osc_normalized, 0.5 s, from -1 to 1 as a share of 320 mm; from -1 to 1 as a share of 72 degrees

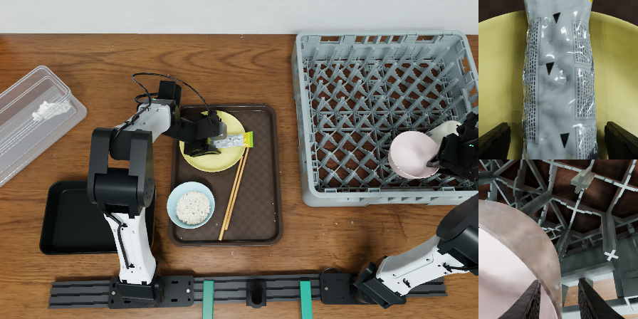R 272 -430 136, 9 24 -97, -47 -85 -25, 25. L 387 100 25, 0 -70 -71, -100 1 -1, 57. Camera 9 46 907, 35 -1 -94, -1 -100 0

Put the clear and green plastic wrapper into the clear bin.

[0.021, 0.123, 0.219, -0.068, -0.119, 0.053, 0.45, 0.006, 0.001, 0.015, -0.001, -0.009, -0.001, 0.40]
